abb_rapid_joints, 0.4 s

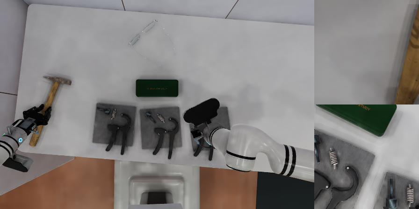R joints 50 82 -148 -107 56 71 53, 274 -154 85, 12 6 -99, 43 -90 0, 30. L joints 4 -91 99 55 77 36 75, 345 416 20, 61 -22 -76, 34 94 0, 23. Camera 303 -5 868, 6 0 -100, -2 -100 0
T_ROB_R: MoveAbsJ [49.5,81.8,-147.8,-106.5,56.1,71.4,53.2], vmax, fine, tool0;
T_ROB_R: g_MoveTo 30.0;
T_ROB_L: MoveAbsJ [4.0,-90.8,98.7,55.4,77.5,36.2,75.2], vmax, fine, tool0;
T_ROB_L: g_MoveTo 23.2;

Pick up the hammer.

T_ROB_R: g_MoveTo 31.2;
T_ROB_L: MoveAbsJ [6.9,-87.0,100.5,63.5,80.1,35.3,67.3], vmax, fine, tool0;
T_ROB_L: g_MoveTo 0.0;
